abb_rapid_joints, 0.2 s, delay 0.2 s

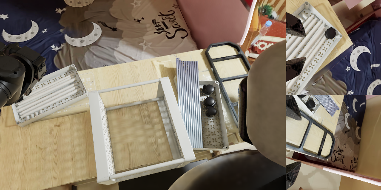R joints 4 -7 -47 -129 33 48 94, 367 -444 192, 73 32 -60, 37 -93 -4, 92. L joints -73 63 -89 -81 143 4 65, 539 501 108, 26 38 -89, 82 -57 0, 48. Camera 82 159 767, 44 -10 -89, -21 -98 0
T_ROB_R: MoveAbsJ [4.4,-7.2,-46.8,-128.5,32.6,48.1,94.0], vmax, fine, tool0;
T_ROB_R: g_MoveTo 92.4;
T_ROB_L: MoveAbsJ [-73.0,63.4,-89.0,-80.6,142.9,3.6,65.0], vmax, fine, tool0;
T_ROB_L: g_MoveTo 47.6;

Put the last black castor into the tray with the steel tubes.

T_ROB_L: MoveAbsJ [-73.2,62.6,-88.9,-72.0,143.6,6.2,62.8], vmax, fine, tool0;
T_ROB_L: g_MoveTo 48.3;
